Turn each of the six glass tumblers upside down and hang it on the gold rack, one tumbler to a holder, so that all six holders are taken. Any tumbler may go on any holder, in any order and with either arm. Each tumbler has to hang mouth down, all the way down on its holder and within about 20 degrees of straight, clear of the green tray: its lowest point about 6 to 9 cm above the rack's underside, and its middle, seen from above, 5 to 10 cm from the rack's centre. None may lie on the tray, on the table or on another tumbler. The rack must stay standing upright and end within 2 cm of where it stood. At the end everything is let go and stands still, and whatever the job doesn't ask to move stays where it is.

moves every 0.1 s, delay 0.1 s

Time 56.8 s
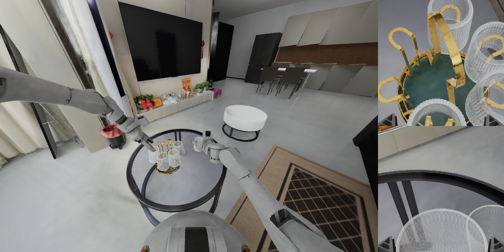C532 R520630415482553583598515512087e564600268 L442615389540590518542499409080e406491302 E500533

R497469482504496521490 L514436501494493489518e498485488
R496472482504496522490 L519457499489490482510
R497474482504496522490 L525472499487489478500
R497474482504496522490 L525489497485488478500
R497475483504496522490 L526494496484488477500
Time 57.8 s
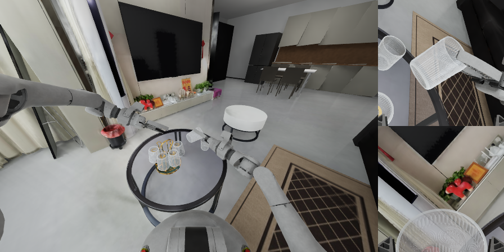C532 R517599399442508581556576533087e570603248 L468587387587548510543433440097e406501306 E500533

R498475485504496523490 L526497495484489477500
R500475485504496523490 L526497495484489478500
R501474485504497523490 L526497494484489478500
R501476487503497521490 L525496494485490478500
R500478488503497519490 L524497494485491479500e488529491
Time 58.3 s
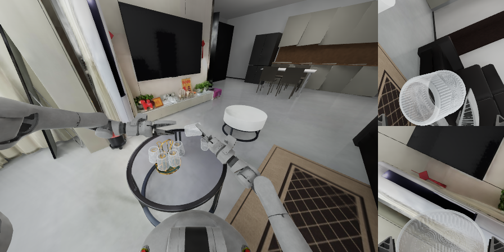C532 R515585391438477575519589542086e565604243 L482583387597513521519407468097e403513307 E500533

R501484491502498514490 L519499496489493484500e490524492
R501489494501499510490 L512505494490495488500
R500494496501499506490 L506502497495497494500
R499499498 L502500498
L500498501
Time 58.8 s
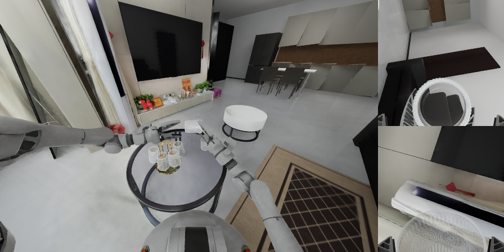C532 R516579388442464573501589545086e561604243 L490582385596496529501402483097e400522304 E500533

L500498501
R500498500 L500498501
R500498500 L500498501
hold
hold
hold
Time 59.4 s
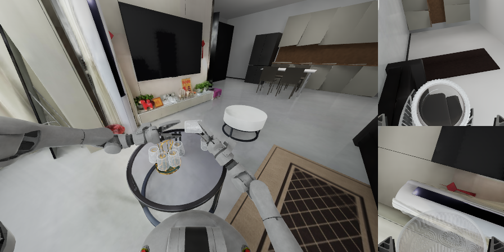C532 R516579388442463572500589545086e561604243 L490582385596496529501401483097e400522304 E500533

hold
L511499506
L522498511
L528498510
L528500508
L518500503500500500460
L507501500500500499460
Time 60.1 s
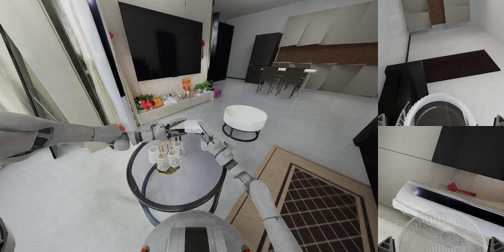C532 R516579388442463572500589545086e561604243 L500581390595496530501402483087e403522308 E500533

L501501500500500499479
L500500500500500500486
L500500500500500500485
L500500500500500500485
R500500499500500500528
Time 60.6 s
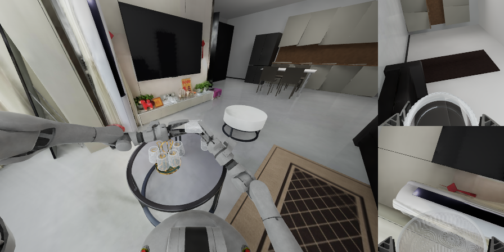C532 R516579388442463573500589545086e561604243 L501581390595495530500402483071e404523308 E500533

R500500499500500500528
R500500500500500500521
hold
hold
hold
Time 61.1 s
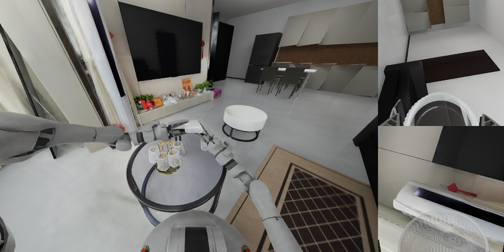C532 R516579388442463572500589546113e562604243 L501581390595495530501402483071e404522308 E500533

hold
R512504495 L488500502499500504490
R524507489500500499500 L476501505499500508490
R529522497499500487500 L470501513500499517490
R527532507499500477500 L470502519500498524490
R521535517499501471500 L472496521501499526490
R514534522499500469500 L475496520501499526490
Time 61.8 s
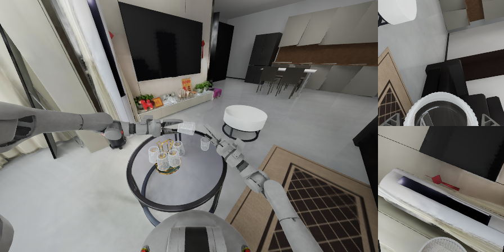C532 R527588388436476573518588545113e572603244 L488585395592522532528405486071e401512305 E500533

R512532524500500469500 L475498521501499527490
R513531526500500469500 L476497521500499527490
R511531525500500469500 L478497522500499527490
R512529526501500469500 L479499522500499527490
R513529526500500470500 L479501522500499528490
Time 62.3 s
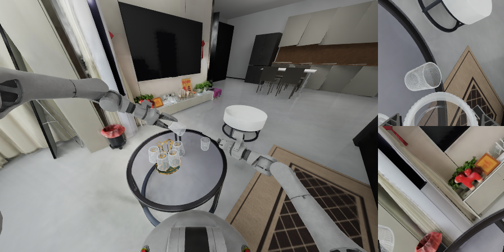C532 R532606400434514574562566543113e586600255 L474588406569564533570430488071e408495305 E500533

R515529526500501470500 L479502522500499529490
R515528526501501469500 L482505521500500529490
R515527527501500470500 L484509519499500529490
R516524527501501471500 L489515514499499528490
R517523527500502472500 L493521509499499526490
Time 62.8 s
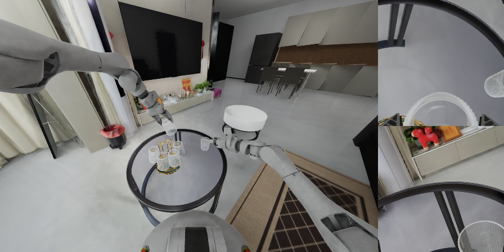C532 R537623412450546573587525543113e592594268 L462592416528590533596474491071e428485312 E500533

R513515521500501479500 L499521504500500519490
R512507518501501485500 L503518501500500513490
R508503510501501492500 L502510499500500507490
R505499505 L501504499
R504500502
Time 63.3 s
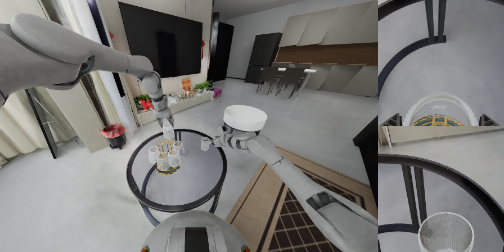C532 R541629419465558574591501542113e591591278 L462599418504594533600498492071e443486316 E500533

R503501501
R503501501 L498499501
R503501501 L498499501
R502501500
hold
hold
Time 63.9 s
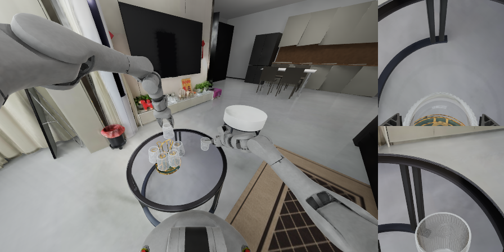C532 R541630420466558574591500542113e591591278 L461600418504594533600499492071e442486316 E500533

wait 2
R497508508 L500511495
R493516516 L500522491
R489518525 L499531492
R487520530 L499535496
R488518527 L499539496501500499490e488518506
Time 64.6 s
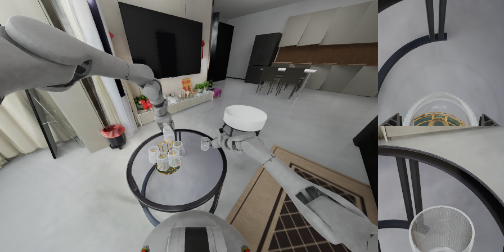C532 R539639426467559573591499542113e586590282 L462608416504594533600499492071e440488317 E500533

R490515523 L500540496e487518505
R492512516 L499536496
R493508512 L499532496501500501490
R496502508501499501460 L500525498
R497497504501499501460 L499520497
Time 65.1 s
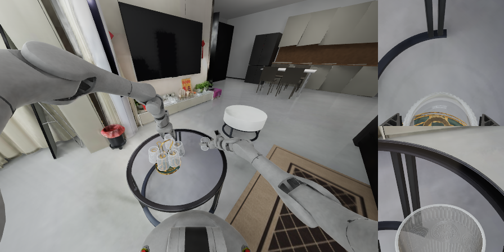C532 R536648433466559573591500542104e579589288 L462624415504593535600498493071e436495319 E500533

R499495503501500501476 L499511499500501500514
R499496502501500501486 L499506499500501500511
R499496502501500501486 L499503499500500500509
R499496502501500500486 L498503499
R499497501 L498503499
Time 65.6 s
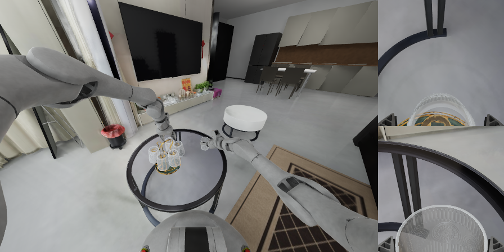C532 R535648434466558574591500542085e579589289 L462627415505593536600498493080e436497320 E500533

R500498501 L499503499
R500489501
R500480500
R499470495500500505490 L499487497
R497464490500500510490 L499474493
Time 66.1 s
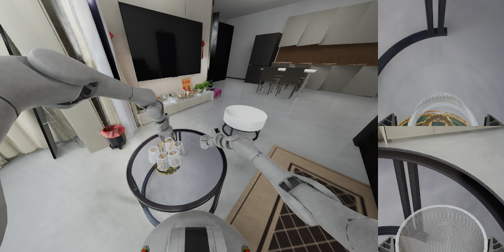C532 R535641434465557574591501542085e580589288 L462628414504593536600498493080e435496319 E500533

R493464481499499516490 L506460487501501491500
R489464474499499520490 L512454482502501482500
R488468470499499523490 L513458483502500476500
R486472468499499524490 L514465485503499473500
R487474470500499524490 L513472484503499472500
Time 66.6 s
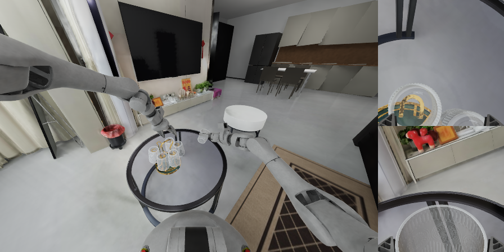C532 R531620425448542574585531543085e585592279 L467611406529588537596472490080e418489309 E500533

R485473470500499525490 L514475484502499472500
R486473470499499525490 L513477484502499472518
R485472469500499525490 L513479483502499473518
R485472470500499526490 L512482483502499473509
R486472470500499526490 L513482484502500474500
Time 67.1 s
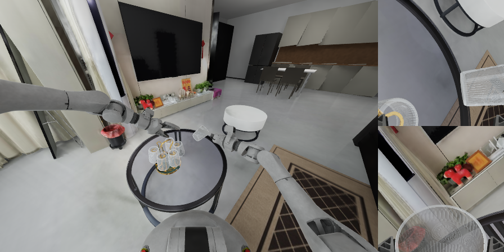C532 R526605411434514574563564544085e582599265 L476598398568562540571430488096e398497297 E500533

R487471471500499526490 L512484484501500475500
R487470471500499526490 L513483485501500475500
R488470472500500526490 L511485485501499475500
R489469472500500526490 L511486485501499476500
R490471474500499524490 L511486486501500477500
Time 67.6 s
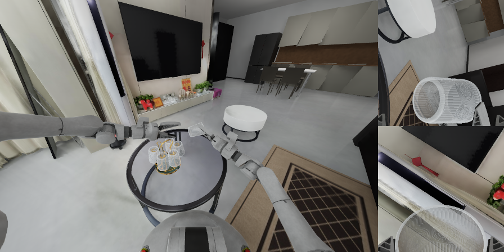C532 R519590397434483573528585545085e572603252 L485588389589523540531406485097e392510294 E500533

R491473476500499523490 L511486487501500477500
R493479482500500517490 L509492490500499483500
R494484486500500512490 L507497492500499488500
R497490492500500507490 L504496496500500493500
R498495496500500503490
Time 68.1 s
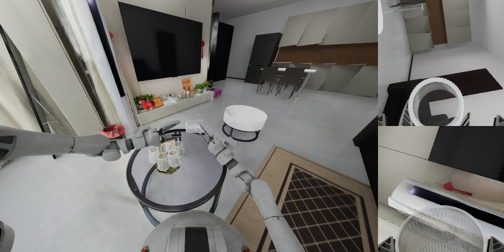C532 R516580389441465573502589545085e562604243 L490582384591494540502402483097e394520297 E500533

R499497498 L500499502
R499497498 L500498502
R499498498 L500498502
R499498499
R499498499
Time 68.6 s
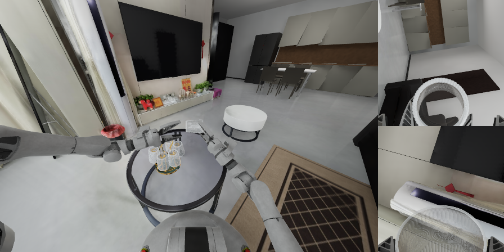C532 R516579388442464573501589545085e561604242 L490582384591494540501401483097e395520298 E500533

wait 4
L511498507
L523496514
L528498515
L529499513
L517501507501500501460
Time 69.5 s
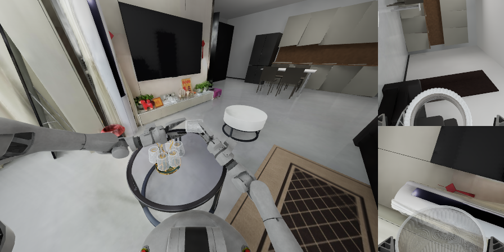C532 R516579388442464573500589545085e561604242 L498580389591493541500401484097e398520302 E500533

L506501502501500501460
L501501501500500501479
L500500500500500501486
L500500500500500501486
L500500500500500501486
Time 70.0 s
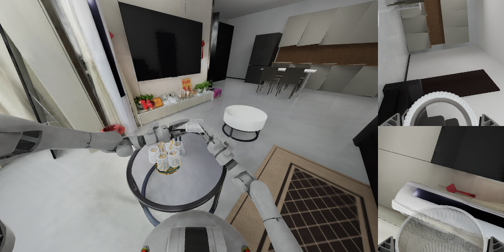C532 R516579388442463573500589545085e561604242 L501580390591493540500401483071e400521304 E500533

R500500500500500500528
R500500500500500500528
R500500500500500500520
L501498500
hold
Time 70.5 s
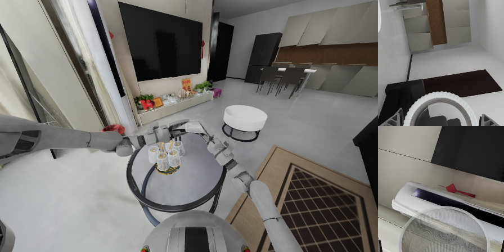C532 R516579388442463573500589545110e561604242 L501581390591494541501401484071e400520304 E500533

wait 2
R510503495 L488499501501501502490
R520505491 L476500503502501505490
R538508488 L465503509505503514490
R550508487 L461503513507506522490
R553507492 L459500518508507525490
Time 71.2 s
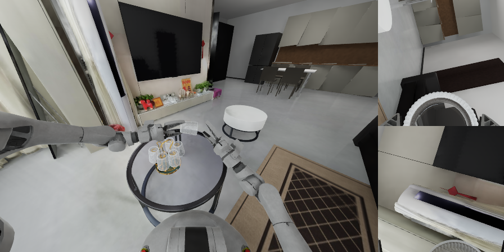C532 R527580385443462573500589546111e566604240 L492583391593506536514403479071e399516303 E500533

R551506497 L461499518509507525490
R539503499 L463500517509507526490
R527501500 L464500516509507526490
R514500500 L465500516509507525490
R505500501 L466501516509507525490
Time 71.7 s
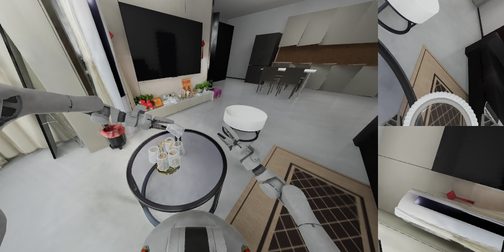C532 R547581383442463573500589545111e577603241 L471585399586544527551424461071e404501304 E500533

L467502515508507526490
L467502515508508526490
L468503514509508526490
L469505513509508527490
L474507512509508526490
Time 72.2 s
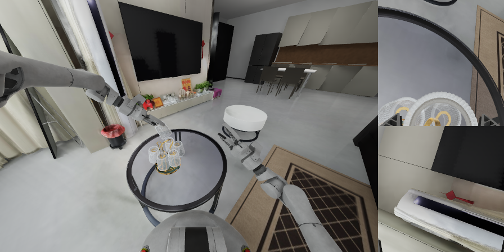C532 R548582383442463573500589545111e578602241 L453589405560576525573461444070e412490306 E500533

L477510511510508526490
L486515506509508524490
L496517503507507521490
L502515500505505514490
L504513498503504509490
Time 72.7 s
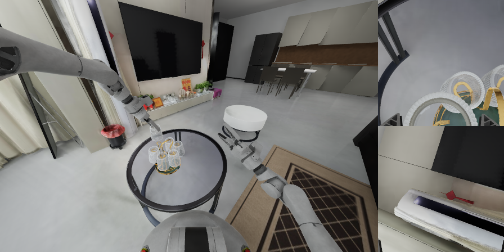C532 R548581383442463573500589545111e578602242 L445597409529590532573501432070e417481305 E500533

L501507499501502505490
hold
L498500501
L497501501
L497501501
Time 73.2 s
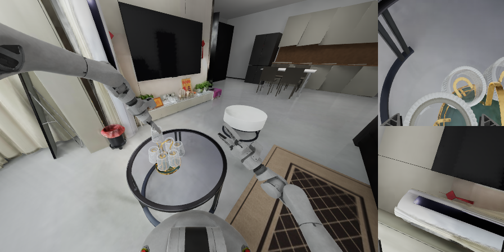C532 R548581383442463573500589545111e578602242 L446599408524591532571506430070e419480305 E500533

L497500501
hold
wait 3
L500513499501500501490
L501524498
L505533496500500500490
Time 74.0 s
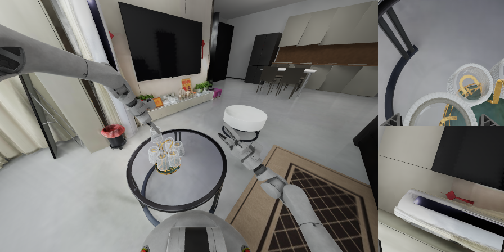C532 R548581383442463573500589545111e578602242 L444602409522592533571508430070e418482305 E500533

L505535498501500500490
L505537497501501500490
L505537497500500500490
L504534498
L505529499
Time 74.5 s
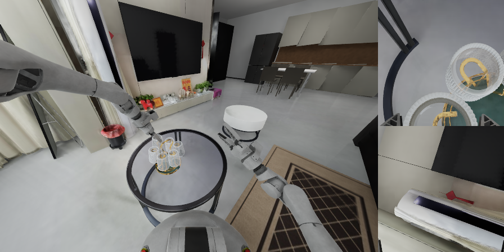C532 R548581383442463573500589545111e578602242 L444619408520592534571510430070e418489309 E500533

L504521500
L504516500
L504508501
L503502501
L503498502
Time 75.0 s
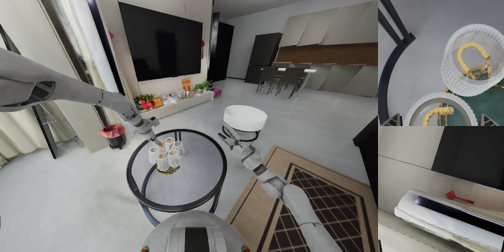C532 R548581383442463573500589545111e578602242 L444629407520592534571510430070e418494312 E500533

L503498502
L503498502
L504498502
L503498501
L502498500
L501499500
hold
L502499500501501500514
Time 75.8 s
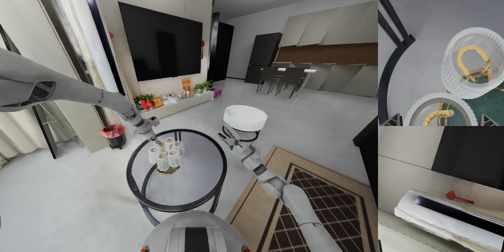C532 R548581383442463573500589545111e578602242 L445628408521592534571510431070e418494312 E500533

L502499500501501500511
L497487496501500500509
L493476491
L487458485
L484445480
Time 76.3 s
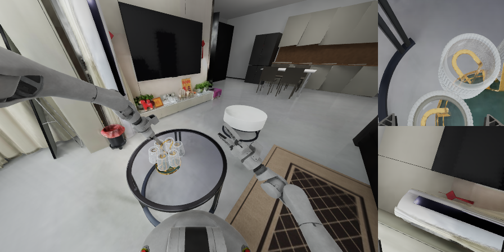C532 R548581383442463573500589545111e578602242 L445622405522591535571510430080e415490308 E500533

L486438483501500500530
L489438487501500500530
L491452492500500501516
L493465494
L494483496
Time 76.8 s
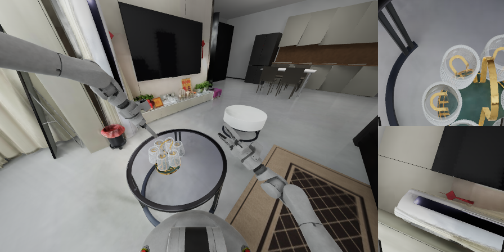C532 R548581383442463573500589545111e578602242 L440596398522591535571509430109e410476295 E500533

L497494498
L497501498
L497502498
L497502498
L497502498
L498501498
hold
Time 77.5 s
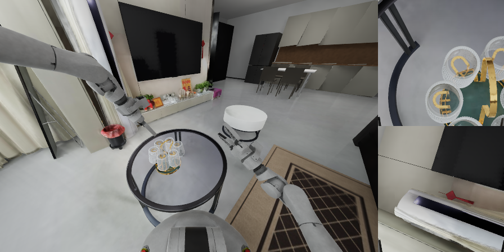C532 R548581383442463573500589545111e578602242 L439593398521591535571510430109e410474293 E500533

hold
hold
hold
hold
hold
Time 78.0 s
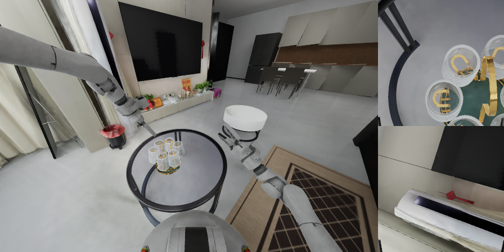C532 R548581383442463573500589545111e578602242 L439593397521591535571510430109e410474293 E500533

hold
hold
hold
hold
hold
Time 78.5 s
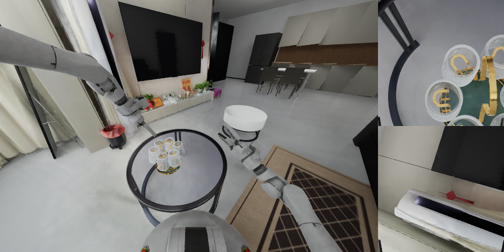C532 R548581383442463573500589545111e578602242 L439593397521591535571510430109e410474293 E500533

hold
hold
hold
hold
hold
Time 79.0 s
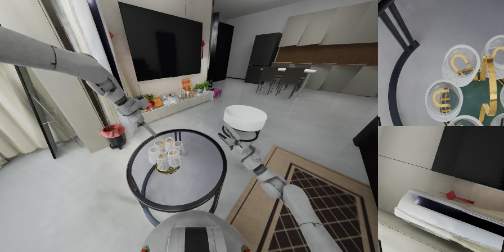C532 R548581383442463573500589545111e578602242 L439593397521591535571510430109e410474293 E500533

done
